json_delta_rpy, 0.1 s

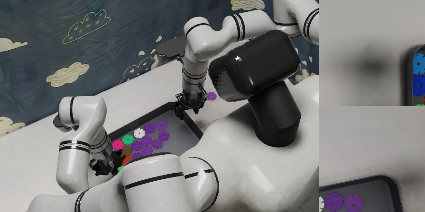R 302 -83 69, 7 -3 -100, -17 -98 2, 40. L 284 176 30, 1 -14 -99, -2 -99 14, 3. Camera -178 343 1019, 47 -32 -82, -56 -83 0

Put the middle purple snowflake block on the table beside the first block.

{"right": {"position": {"x": -5.5, "y": 15.3, "z": -2.4}, "rotation": {"roll": 0.3, "pitch": -0.8, "yaw": -2.8}, "grip": 0.65}, "left": {"grip": 0.00}}
